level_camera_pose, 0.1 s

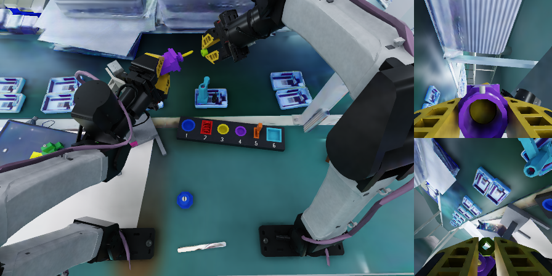R 4 375 403, -70 69 21, 40 61 -68, 15. L -103 369 346, 47 -1 88, -10 -99 4, 38. Camera 590, 0 91 41, 100 0 0
R501594351430569521540561432015 L474592336547499588490401504038

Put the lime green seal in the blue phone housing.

R504605351444581518541546421000 L474592336547499588490401505020
